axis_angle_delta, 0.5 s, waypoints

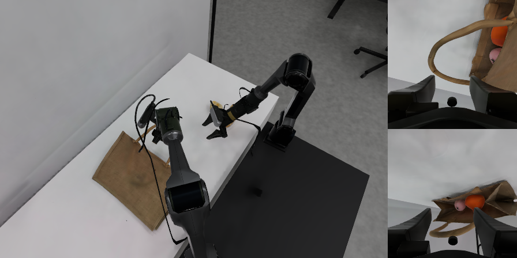R 270 -128 129, 48 59 -65, -77 63 0, 65. L 377 30 250, 35 -16 -92, -9 97 -20, 50. Camera 13 324 1021, 30 -41 -86, -81 -59 0

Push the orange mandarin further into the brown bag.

right gripper: 6.5
left position: -1.1 2.7 2.8; rotation: -0.65 -0.56 0.52 2.6; gripper: 5.0
